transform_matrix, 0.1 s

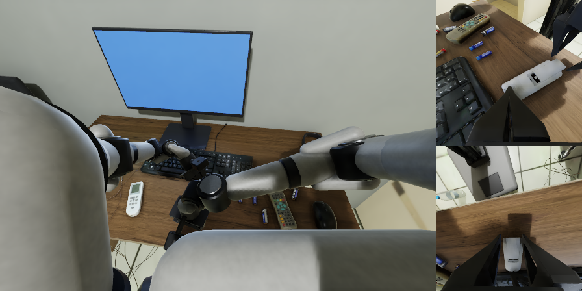R 277 141 30, -1 -1 -100, 33 94 -1, 39. L 403 107 31, -56 -56 -61, -69 72 -3, 0. Base. Camera 63 61 597, 70 1 -72, 0 -100 -1
right matrix: -0.945 0.327 -0.008 0.277 0.328 0.945 -0.008 0.141 0.005 -0.010 -1.000 0.030; gripper: 0.039
left matrix: -0.461 -0.692 -0.555 0.403 -0.406 0.721 -0.561 0.107 0.789 -0.034 -0.614 0.031; gripper: 0.000
base: 0.000 0.000 0.000

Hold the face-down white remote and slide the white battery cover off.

right matrix: -0.948 0.318 0.000 0.278 0.318 0.948 -0.003 0.143 -0.001 -0.003 -1.000 0.029; gripper: 0.040
left matrix: -0.447 -0.689 -0.571 0.396 -0.426 0.725 -0.541 0.111 0.787 0.001 -0.617 0.025
